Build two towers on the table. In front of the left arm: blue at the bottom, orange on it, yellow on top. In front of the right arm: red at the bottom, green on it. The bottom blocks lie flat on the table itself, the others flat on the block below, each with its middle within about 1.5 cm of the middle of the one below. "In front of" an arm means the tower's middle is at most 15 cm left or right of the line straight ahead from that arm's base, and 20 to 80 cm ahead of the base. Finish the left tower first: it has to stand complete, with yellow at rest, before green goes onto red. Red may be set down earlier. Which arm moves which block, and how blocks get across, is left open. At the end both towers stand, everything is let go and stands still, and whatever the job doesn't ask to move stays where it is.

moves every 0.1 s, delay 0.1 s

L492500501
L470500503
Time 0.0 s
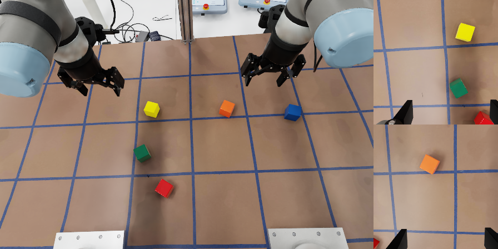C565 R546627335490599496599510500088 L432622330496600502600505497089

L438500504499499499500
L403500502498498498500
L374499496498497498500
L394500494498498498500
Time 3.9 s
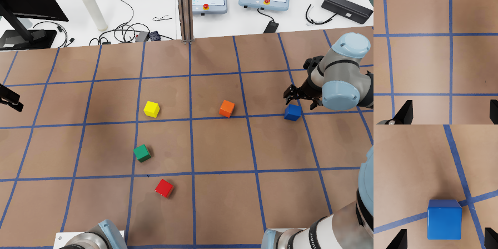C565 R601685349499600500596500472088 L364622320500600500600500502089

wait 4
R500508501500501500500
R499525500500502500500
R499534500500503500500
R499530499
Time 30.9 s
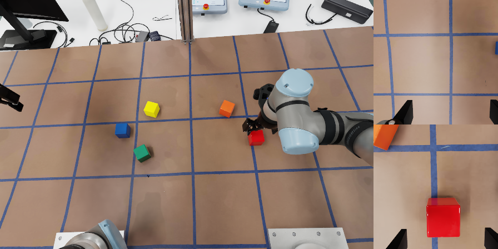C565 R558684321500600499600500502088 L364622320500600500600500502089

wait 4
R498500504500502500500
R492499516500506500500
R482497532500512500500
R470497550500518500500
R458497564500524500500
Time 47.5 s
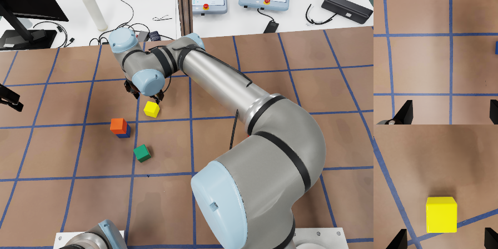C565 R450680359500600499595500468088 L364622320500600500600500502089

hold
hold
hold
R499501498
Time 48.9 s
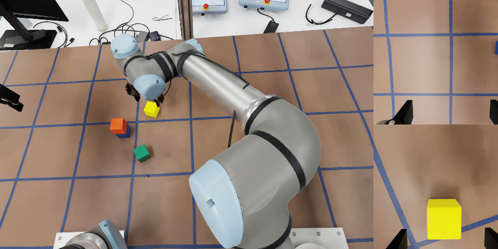C565 R450689359500600499595500468088 L364622320500600500600500502089

R501520500
R501510500
R501504500
hold
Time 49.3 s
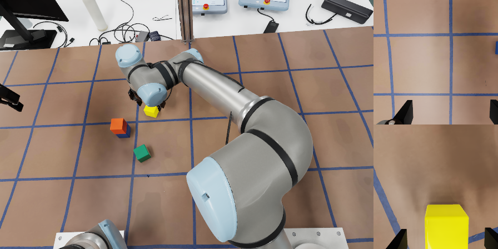C565 R450695358500600499595500469088 L364622320500600500600500502089

R500497500
R500496501
R500496501
R500496501
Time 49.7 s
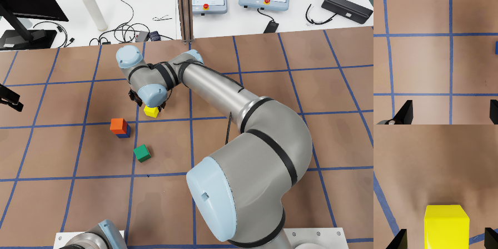C565 R450695358500600499595500469088 L364622320500600500600500502089

R500496501
R500496501
R500497501
R499498501
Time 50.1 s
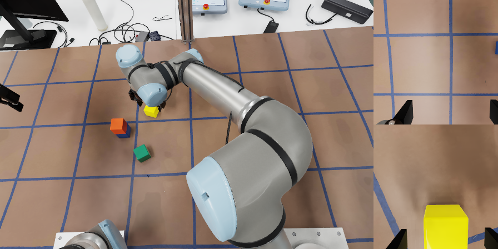C565 R450695358500600499595500468088 L364622320500600500600500502089

R500499500
hold
hold
hold
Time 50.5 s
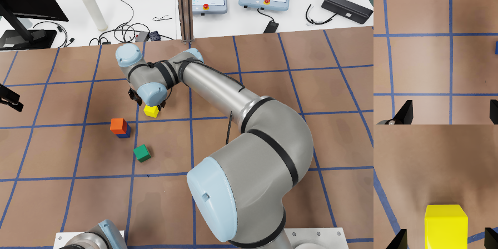C565 R450694359500600499595500468088 L364622320500600500600500502089

hold
R500502499
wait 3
R500507500500500500460
R500512500500500500460
R500513500500500500460
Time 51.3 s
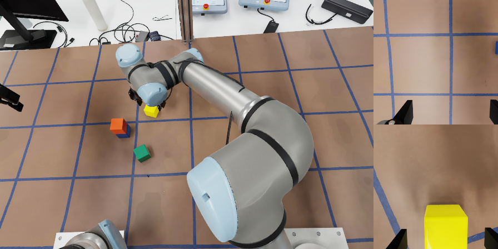C565 R450694359500600500595500468088 L364622320500600500600500502089

R500512500
R500508500500500500460
R500505500500500500460
R500503499500500500460
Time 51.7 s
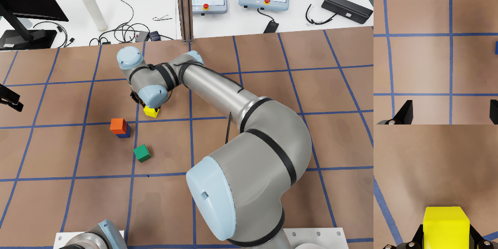C565 R450696359500600500595500468049 L364622320500600500600500502089

R500497499500500500460
R500491499500500500460
R500485499
R500479499
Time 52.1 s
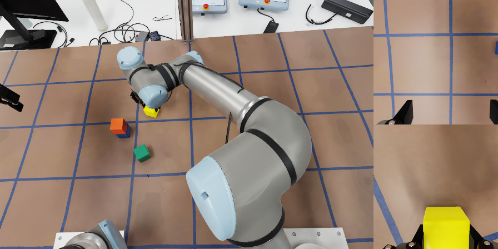C565 R450696358500600500595500468049 L364622320500600500600500502089

R500474500
R499471501
R499471501
R499471501
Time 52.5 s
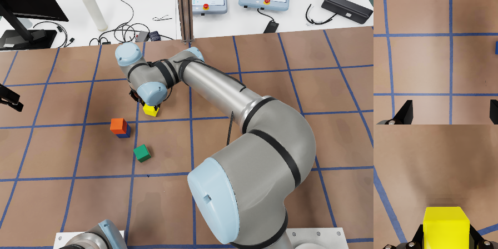C565 R450691358500600499595500468049 L364622320500600500600500502089

R499476501
R499482501
R499488501
R499492501
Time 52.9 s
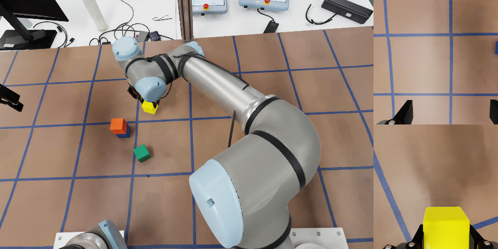C565 R450687358500600499595500468049 L364622320500600500600500502089

R499494501
R499495501
R499497500
hold
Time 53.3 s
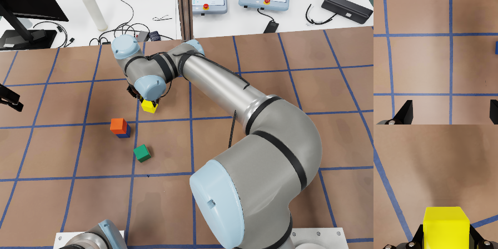C565 R450685359500600500595500468049 L364622320500600500600500502089

hold
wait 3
R490492495500497500490
R465467481500490500490
R436434459500480500490
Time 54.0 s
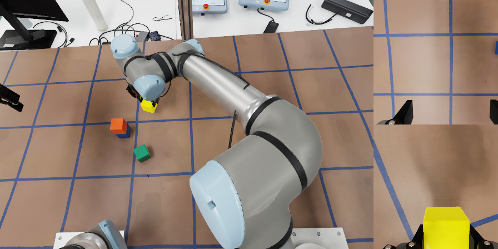C565 R449684358500600500595500470049 L364622320500600500600500502089

R413405435500472500490
R427419441500476500490
R429415432500475499490
R445430439500479499490
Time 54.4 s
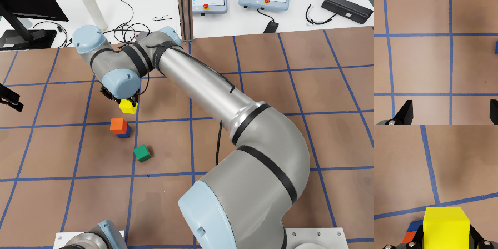C565 R430663345499600500599501489049 L364622320500600500600500502089

R462449455499485499490
R477468470499490499490
R488484484499495500490
R495493492
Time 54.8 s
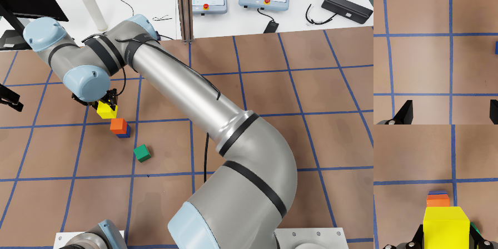C565 R421651335500600500600500501049 L364622320500600500600500502089

R497498496
R499500498
hold
hold
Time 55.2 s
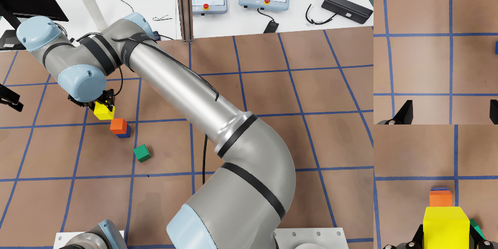C565 R420650334500600499600500502049 L364622320500600500600500502089

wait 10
R499521502
R499560502500499500490
R500579500
R501570500
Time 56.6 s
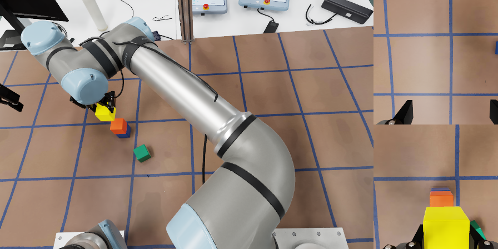C565 R420658334500600499600500502049 L364622320500600500600500502089

R501550499
R501529499
R501514499
R500507499
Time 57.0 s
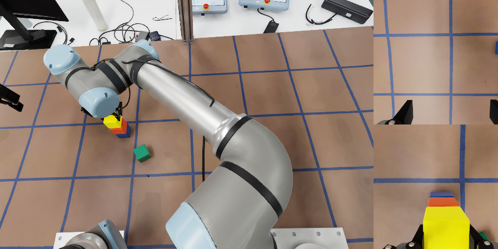C565 R420670334500600499600500503049 L364622320500600500600500502089

R500503500
hold
hold
hold
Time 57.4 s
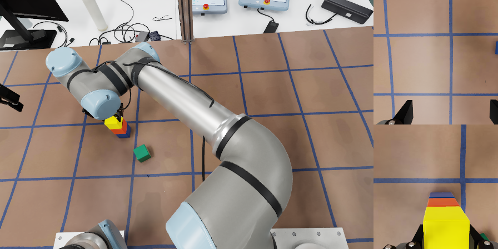C565 R420671334500600499600500503049 L364622320500600500600500502089

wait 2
R500498500500500500540
R500498500500500500540
R500492500501500500540
R500487500501500500540
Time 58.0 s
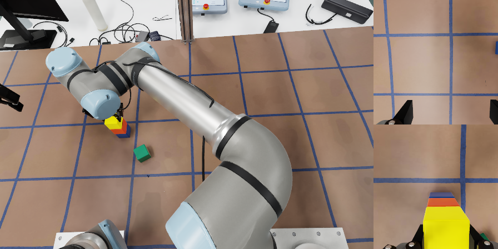C565 R420671334500600499600500503055 L364622320500600500600500502089

R500481500501500500533
R500476500500500500518
R499474499
R499473499
